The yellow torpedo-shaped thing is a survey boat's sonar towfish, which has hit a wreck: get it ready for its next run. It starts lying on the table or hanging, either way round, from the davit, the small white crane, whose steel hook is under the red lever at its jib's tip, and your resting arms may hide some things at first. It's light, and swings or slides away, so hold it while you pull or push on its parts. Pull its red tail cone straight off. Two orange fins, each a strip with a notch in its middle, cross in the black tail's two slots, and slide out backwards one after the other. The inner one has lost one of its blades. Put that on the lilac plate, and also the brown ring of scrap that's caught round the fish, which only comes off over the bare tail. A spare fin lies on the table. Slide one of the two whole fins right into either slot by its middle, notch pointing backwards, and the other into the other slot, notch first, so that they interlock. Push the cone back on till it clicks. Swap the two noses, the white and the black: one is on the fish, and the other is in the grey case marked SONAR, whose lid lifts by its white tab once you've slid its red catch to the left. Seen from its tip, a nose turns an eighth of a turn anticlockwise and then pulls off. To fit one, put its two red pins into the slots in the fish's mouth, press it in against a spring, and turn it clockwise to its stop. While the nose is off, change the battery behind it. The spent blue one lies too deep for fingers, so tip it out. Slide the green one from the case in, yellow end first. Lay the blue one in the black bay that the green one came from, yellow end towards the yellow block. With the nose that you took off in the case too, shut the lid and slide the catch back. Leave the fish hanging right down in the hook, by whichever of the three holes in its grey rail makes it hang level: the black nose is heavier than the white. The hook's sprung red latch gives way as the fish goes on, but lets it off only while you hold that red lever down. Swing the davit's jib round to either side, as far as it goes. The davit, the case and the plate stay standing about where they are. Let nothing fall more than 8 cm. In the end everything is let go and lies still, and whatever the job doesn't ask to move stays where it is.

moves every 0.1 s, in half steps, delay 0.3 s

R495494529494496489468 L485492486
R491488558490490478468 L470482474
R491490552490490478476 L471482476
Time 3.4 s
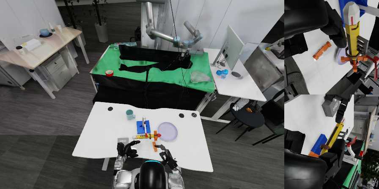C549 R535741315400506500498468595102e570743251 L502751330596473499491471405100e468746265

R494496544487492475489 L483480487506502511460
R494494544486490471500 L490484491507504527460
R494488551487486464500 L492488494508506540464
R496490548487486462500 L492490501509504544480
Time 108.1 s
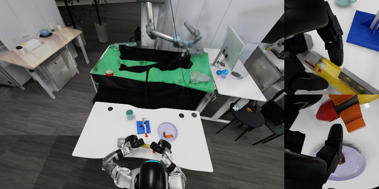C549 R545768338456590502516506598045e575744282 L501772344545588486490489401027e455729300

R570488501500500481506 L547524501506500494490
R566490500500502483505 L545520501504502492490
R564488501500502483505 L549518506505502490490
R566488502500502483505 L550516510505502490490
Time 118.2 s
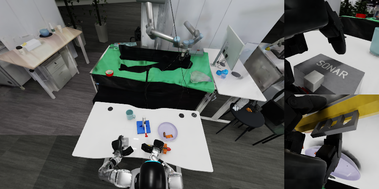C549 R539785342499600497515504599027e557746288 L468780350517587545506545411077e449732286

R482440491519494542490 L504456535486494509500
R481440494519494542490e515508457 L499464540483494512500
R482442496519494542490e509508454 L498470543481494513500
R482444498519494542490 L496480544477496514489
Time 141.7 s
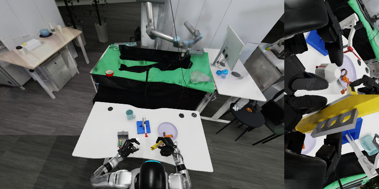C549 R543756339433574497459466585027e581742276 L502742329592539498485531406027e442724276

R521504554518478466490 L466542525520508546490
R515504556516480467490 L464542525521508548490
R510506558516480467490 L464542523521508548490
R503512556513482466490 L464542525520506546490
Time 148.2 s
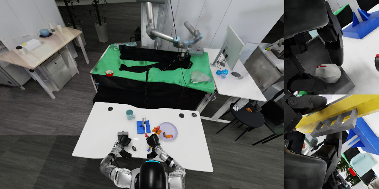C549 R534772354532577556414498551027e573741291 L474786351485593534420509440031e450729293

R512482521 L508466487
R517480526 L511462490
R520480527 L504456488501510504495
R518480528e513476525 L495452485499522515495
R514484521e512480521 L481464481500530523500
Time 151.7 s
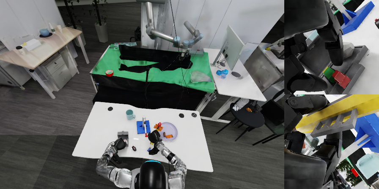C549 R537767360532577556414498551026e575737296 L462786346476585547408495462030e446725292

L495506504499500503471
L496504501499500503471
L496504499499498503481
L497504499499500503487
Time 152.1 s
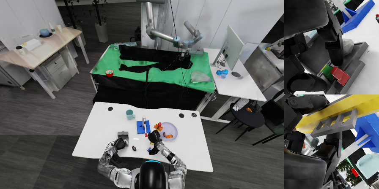C549 R537767360532577556414498551026e575737296 L461787347477585548407496463026e448727293

L500502500498500501487
L498502501498500501487
L500502500
hold
hold
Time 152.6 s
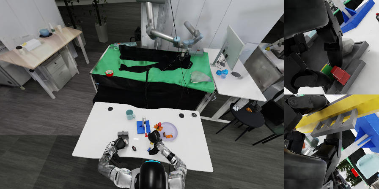C549 R537767360532577556414498551026e575737296 L461787347477585548407496463017e448727294

hold
R504496486495502515490 L500496500
R507492470489506529490 L500490500
R505488460485508541490 L498484501
R499486460484508546490 L498478501
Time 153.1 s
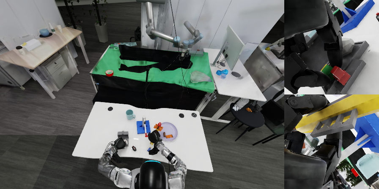C549 R538767360531578555414498552026e576737295 L461787347477585547407496463017e448726294

R496484465484508546490 L499472498
R494484464484510544490 L503468497
R492484465484510544490 L508462493
R492486465482510545490 L512460492505498496490
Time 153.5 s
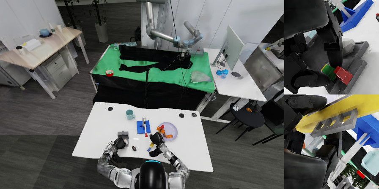C549 R539766353514588545420483558026e579738289 L460786346475585546407492464017e446724293

R493488467481512543490 L514462493495494485490
R491488467481512543490 L518466496484488472490
R488490466481512543490 L518468496474486462490
R486490465481512543490 L519466493474484461490
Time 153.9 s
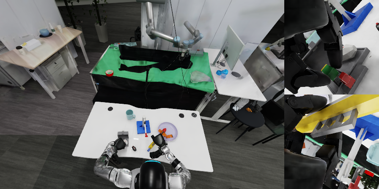C549 R538763348496593536429472565026e580740285 L461782344475586545407492463017e444721291

R484490467481512543490 L519462493474484461490
R484488467481512543490 L519460493474484461490
R482490468480512541490 L522454497474484461490
R482490466478512541490 L524452496474484461490
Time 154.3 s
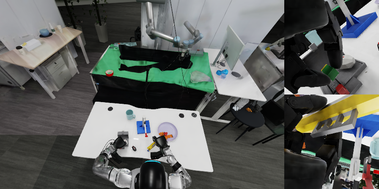C549 R537762343476593527443464574026e580741279 L464778342488595529410502457017e443718291

R480490467478512541490 L526448495475482460490
R480490467478512541490 L528448495475482460490
R479488469478512540490 L530444496475482460490
R479488469478510540490 L535442492475484458490
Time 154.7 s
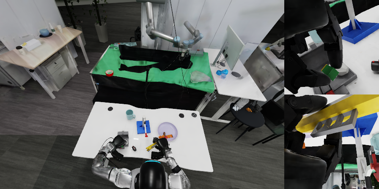C549 R536760339457588520460462583026e578743274 L468773339506599511416511447017e442716291

R476488468478510540490 L535440492475482458490
R475490466476510540490 L537438491475482458490
R475488466476508540490 L538438493475482460490
R476488468476508540490 L538436493475482460490
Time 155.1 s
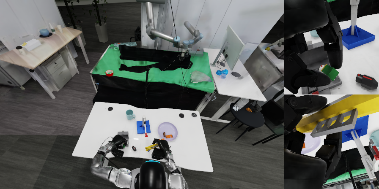C549 R534757335439578514477465591026e575745269 L472766336526597495425517436017e441714290

R474488469476508540490 L540436492475480460490
R474486467477508542490 L542436492475480460490
R474486467477506542490 L544436491475480460490
R474484467477506542490 L544436491475482460490
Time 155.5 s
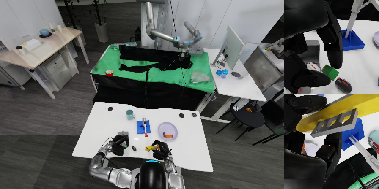C549 R532756332423564510492475596026e570747265 L478758333546587482435519426017e440711288

R477488476484502527490 L543436489474482462490
R481492481492498513490 L543436489474482462490
R485496486498494505490 L544436487474482462490
R485496486499494504490 L546438486474482461490
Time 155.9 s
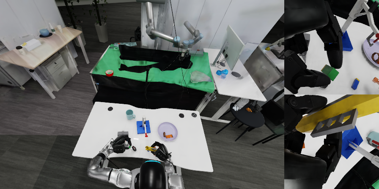C549 R530754329412546509504487599026e566748261 L485749331565571475448518417017e439708286

R485496486499494504490 L547440488472482463490
R485496488499494504490 L546442486472482463490
R486498490501494504490 L546446486472482463490
R491498493 L546446486473482465490
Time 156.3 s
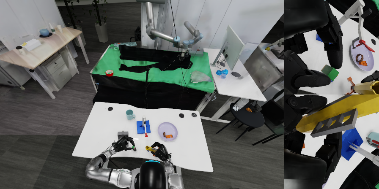C549 R530753328411544509505489599026e565748260 L493740327581551471459513410017e438704284

R494500496 L531462491481486477490
L528468490485488480490
L525470493486490479490
L528470490484490478490
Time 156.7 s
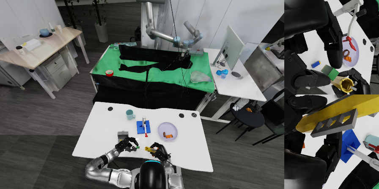C549 R528753327410542507502489599026e565748259 L500732325592529472470503405017e438703284

L519478493488492485490
L517480494491494486490
L515482495492494488490e499514496
L517482494492494488490
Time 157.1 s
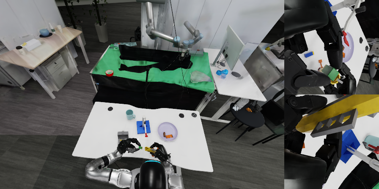C549 R528753327410542507502489599026e565748259 L504728323596516475476497403017e438703284

L516482497494494489490
L516480497496496489490
L515482495494496489490
L511484496495496491490
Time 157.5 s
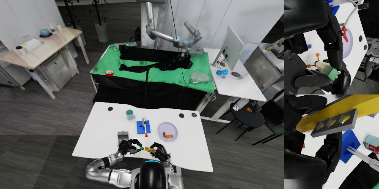C549 R528753327410542507502489599026e565748259 L507727322597508478479491403017e438705283

L508488497498496494490
L504492501
L502492499
L502494499
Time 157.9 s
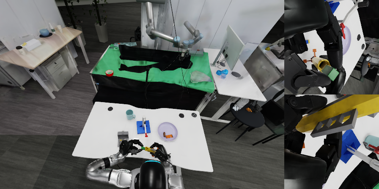C549 R528753327410542507502489599026e565748259 L509725321598503480480489403017e438706284

L502494499
L501494502
L500494500
hold
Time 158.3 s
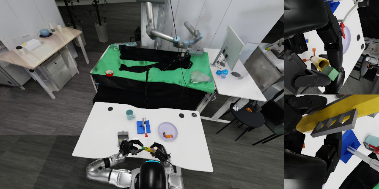C549 R528753327410542507502489599026e565748259 L509725321598502481481488403017e438707284

hold
hold
hold
L506514504504494501490
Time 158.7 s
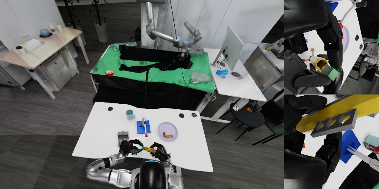C549 R528753327410542507502489599026e565748259 L509724321598501481481490402017e438707284

L509528507511490500490
L508526506511492500490
L503520503508496504490
L503512501
L506514500
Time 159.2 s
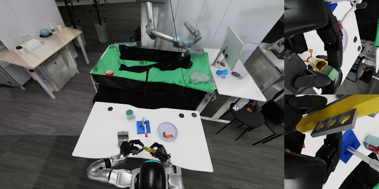C549 R528753327410542507502489599026e565748259 L510726322599500484484492402017e439710284

L508518499
L511522500
L511522500
L508518499
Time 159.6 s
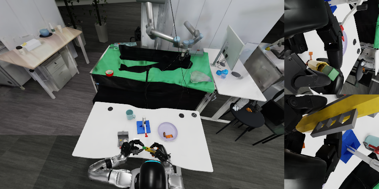C549 R528753327410542507502489599026e565748259 L511728323599501486486494401017e439713284

L508516499
L510516499
L513518500
L510516499
